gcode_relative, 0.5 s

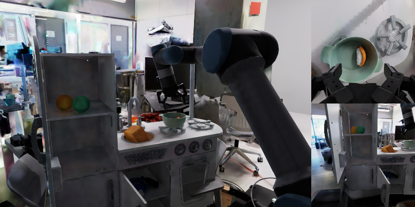R 738 -212 393, -17 -23 -96, -60 -75 29, 81. Camera -11 604 642, 72 -66 -21, -68 -74 0

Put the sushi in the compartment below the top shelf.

G91 G1 X-0.3 Y-0.9 Z-6.6 A0.1 B0.3 C-0.5 S40.9
